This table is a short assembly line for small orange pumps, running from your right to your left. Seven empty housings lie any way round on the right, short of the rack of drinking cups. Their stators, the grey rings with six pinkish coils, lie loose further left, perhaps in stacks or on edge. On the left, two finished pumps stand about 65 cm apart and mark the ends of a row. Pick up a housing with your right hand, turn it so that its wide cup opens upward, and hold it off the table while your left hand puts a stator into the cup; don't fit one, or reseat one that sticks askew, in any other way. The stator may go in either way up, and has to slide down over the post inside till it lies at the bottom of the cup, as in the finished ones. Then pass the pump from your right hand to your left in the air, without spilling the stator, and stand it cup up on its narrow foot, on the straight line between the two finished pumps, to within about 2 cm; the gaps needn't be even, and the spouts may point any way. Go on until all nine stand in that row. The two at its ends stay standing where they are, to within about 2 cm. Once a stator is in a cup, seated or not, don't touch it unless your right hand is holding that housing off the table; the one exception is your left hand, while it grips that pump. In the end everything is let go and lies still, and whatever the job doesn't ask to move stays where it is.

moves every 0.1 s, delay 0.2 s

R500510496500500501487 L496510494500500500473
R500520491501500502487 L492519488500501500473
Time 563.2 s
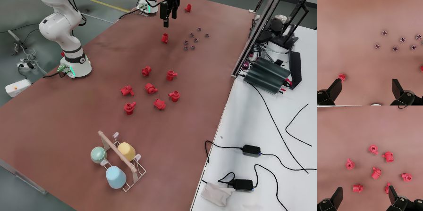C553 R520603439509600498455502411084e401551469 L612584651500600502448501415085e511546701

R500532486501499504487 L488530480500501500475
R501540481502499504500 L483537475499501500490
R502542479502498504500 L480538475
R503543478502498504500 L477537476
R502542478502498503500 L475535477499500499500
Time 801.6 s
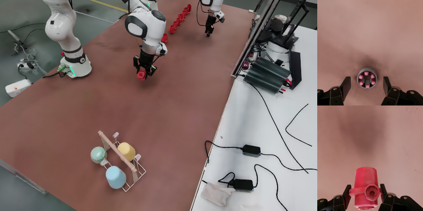C553 R487679434481598502586517451057e404552470 L624715616500600500510500401058e542579668

R517489538516501497490 L500497501
R517488538517501497490 L499497501
R518488539518501497490 L498498501
R517489537517500497490 L497498501
R518488538517500497490 L497498501
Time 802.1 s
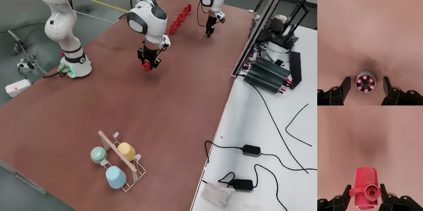C553 R494674449488597523587521456056e403552470 L625715615500600500510500401058e543580668

R519489540518500497490 L497498501
R518490538517501497490 L498498502
R519491538517501497490 L498498502
R520492539518500497490 L498498502
R519493537517500498490 L498498502
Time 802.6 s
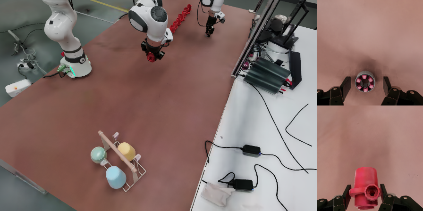C553 R500667464496589545589524461056e403552470 L625715615500600500510500401058e543580668

R520494537517500498490 L498498502
R522495538518500498490 L498498502
R522497536517500498490 L498498502
R523498537517500498490 L498498502
R524498538518500498490 L498498502
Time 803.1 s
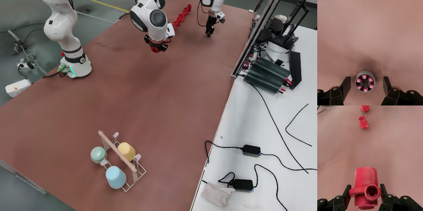C553 R506661479503577563591524466056e404552471 L625715615500600500510500401058e543580668

R523499536517499499490 L498499502
R524498537518499499490 L498499502
R525498539519499498490 L499500502
R524498537518499498490
R524499537518499498490
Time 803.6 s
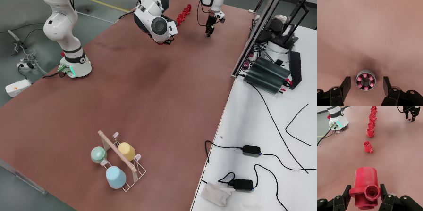C553 R513656494508561579593524472056e408554471 L624715615500600500510500401058e543579668

R524498539518499498490
R523498536518499498490
R524498538518499498490
R525498539519499498490
R524499537518499498490
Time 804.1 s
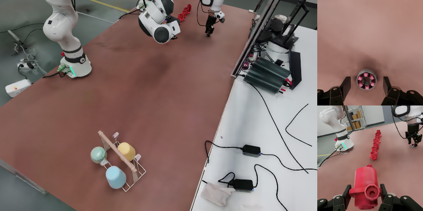C553 R520650508511542590595523478056e414556471 L624715616499600500510500401058e543579668

R524499538519499498490
R525499539519499498490
R523499537518499498490
R524499538519499498490
R525499539520498497490
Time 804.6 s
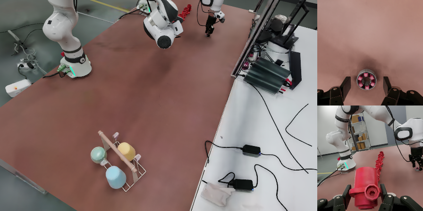C553 R527645523514520597596520482056e421560471 L624715616499600500510500401058e543579668

R524500537519498498490
R524500538519498498490
R525500539520498497490
R524500537519498497490
R525500538519498497490
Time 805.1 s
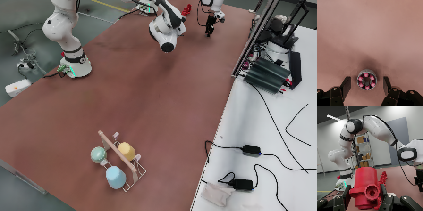C553 R533639537514497599598516487056e429567472 L624715616500600500510500401058e543579668

R525500539520498497490
R524500537519498498490
R524501539519498497490
R525501541520498497490
R524502539519498497490
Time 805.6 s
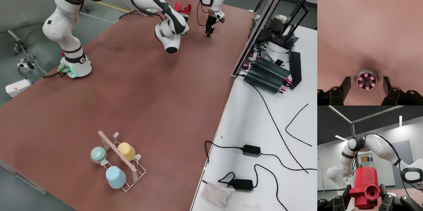C553 R540634551513474596599511490056e438576473 L624715616500600500510500401058e543579668

R525503542520498497490 L500500499500500500460
R525504543520498497490 L500500499500500500460
R523505541519498497490 L500500499500500500460
R521507537517497498490 L500500499500500500460
R518509531514497498490 L500500499500500500464
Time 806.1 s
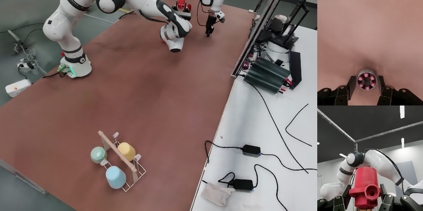C553 R547628565510452587599506491056e447588476 L624715616500600500510500401038e543579668

R516510526512498499490 L500500499500500500464
R514511522510498499490 L500500499500500500464
R510512517508498500490
R508513516507498500490
R507514515507498501490
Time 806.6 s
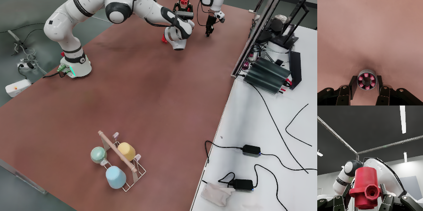C553 R552625574507440579600502492056e453600480 L624715616500600500510500401035e543579668

R506514515506498501490
R506515516506497501490
R505515516506497501490
R505516514506497502490
R503517512505497503490
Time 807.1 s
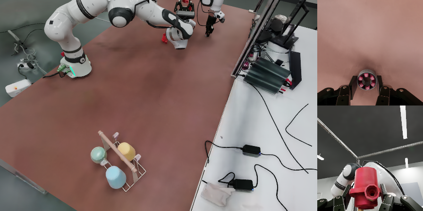C553 R554623577506435576600500492056e454606482 L624715616500600500510500401035e543579668

R502518509503497503490
R501518507502497503490
R500518507502497503490
R500518507502497503490
R499517507502497504490
